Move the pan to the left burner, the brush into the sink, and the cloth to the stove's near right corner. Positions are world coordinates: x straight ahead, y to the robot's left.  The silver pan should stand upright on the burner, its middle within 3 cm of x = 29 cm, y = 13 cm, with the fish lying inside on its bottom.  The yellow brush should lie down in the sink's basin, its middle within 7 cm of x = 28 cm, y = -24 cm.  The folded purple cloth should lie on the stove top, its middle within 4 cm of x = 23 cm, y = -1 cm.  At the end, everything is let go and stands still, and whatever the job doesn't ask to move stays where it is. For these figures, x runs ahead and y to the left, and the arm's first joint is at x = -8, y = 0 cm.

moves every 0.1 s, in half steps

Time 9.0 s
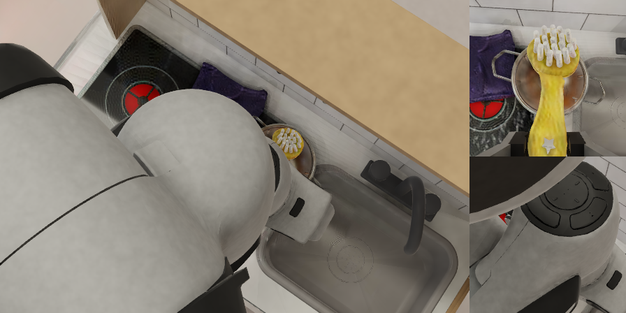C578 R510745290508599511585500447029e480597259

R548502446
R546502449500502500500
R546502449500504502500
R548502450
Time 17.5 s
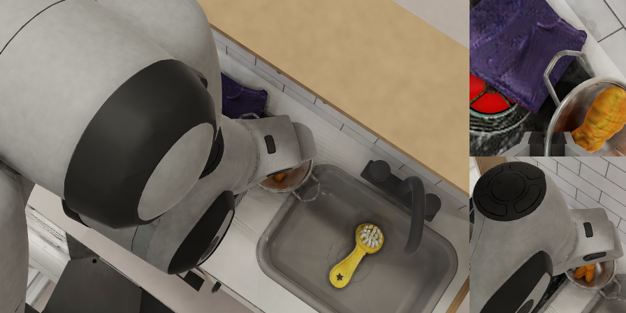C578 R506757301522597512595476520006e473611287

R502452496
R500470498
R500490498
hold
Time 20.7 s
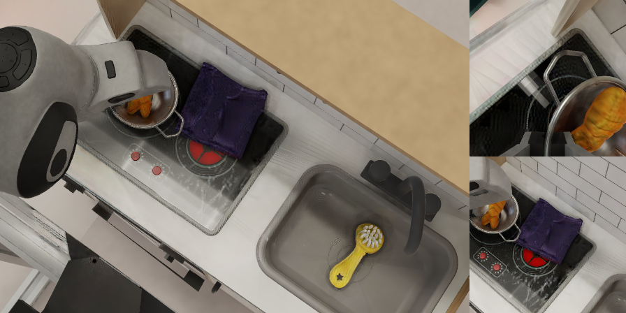C578 R460755324522597512595476520005e431608292

R494518504
R496510502
R498510502
R498514500
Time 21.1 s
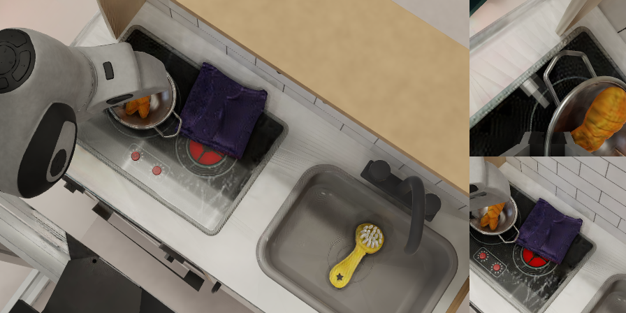C578 R459757324522597512595476520006e430610294

R498512500
R500508500500500500523
R500508498498500500523
R500508498498500500520
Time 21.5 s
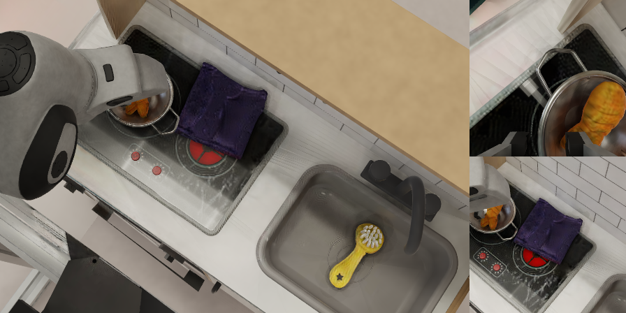C578 R459758324522597512595476520029e430611295

R500504502
hold
hold
hold
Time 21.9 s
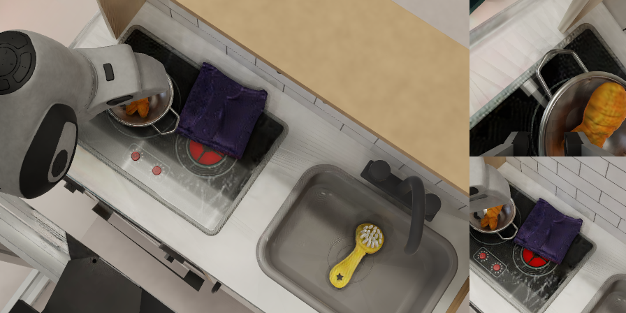C578 R459759324522597512595476520026e431611294

hold
R500480496504512504500
R501460492509524509500
R517454483511530513500
R536464477511530513500
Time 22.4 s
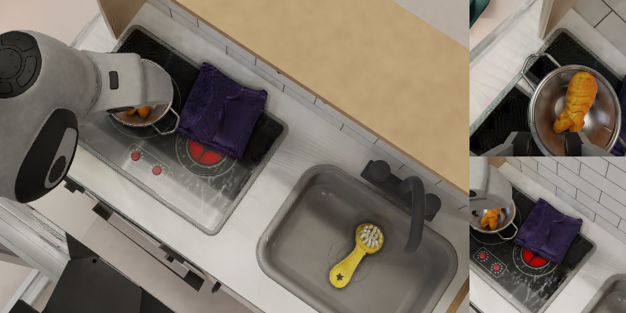C578 R462752322519597514598481501026e437605290

R556486478509524511500
R558494482507520509500
R558500480507518509500
R556500482507518509500
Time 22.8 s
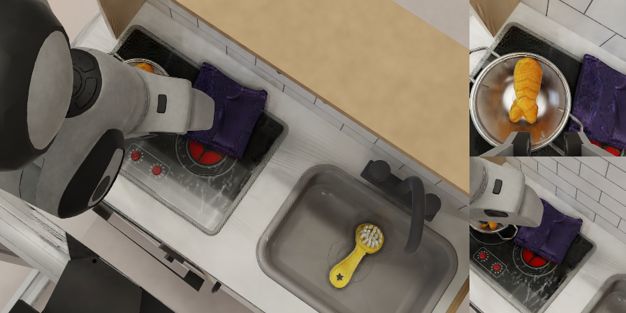C578 R474750318516597516598487485026e453603287

R558500480507518509500
R560502483505516508500
R557502484505516508500
R559502485505518508500
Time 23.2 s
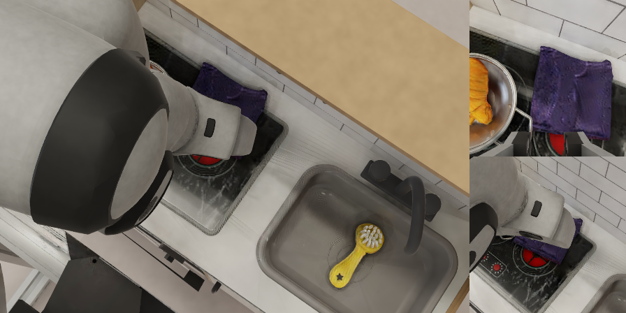C578 R487751314513598518596493471026e467604282

R535502493504510506500
R527502494504508506500
R527502494504510506500
R539500489504512504500
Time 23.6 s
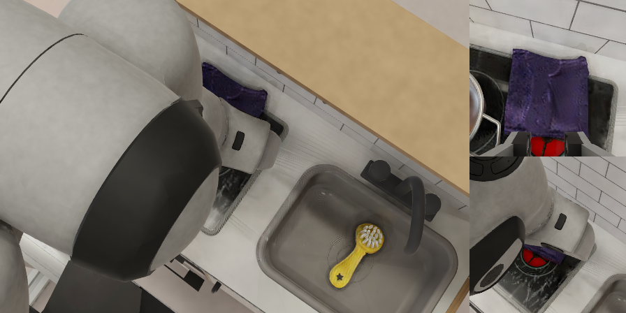C578 R495751312511598519593497464026e474604278

R525500492504506504500
R510502499502504504500
R512502499502506504500
R522500496
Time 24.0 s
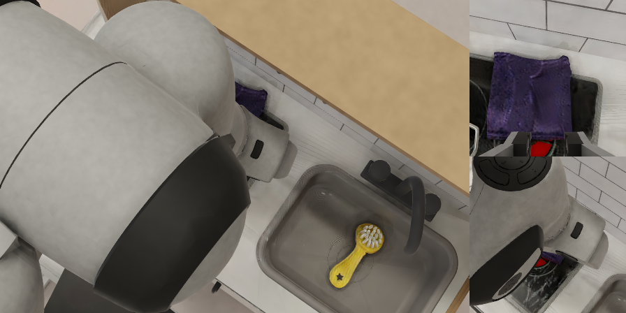C578 R499751311509598519591499460026e478604275

R516500495504504502500
R510502497
R510502499502504502500
R512500499502504502500
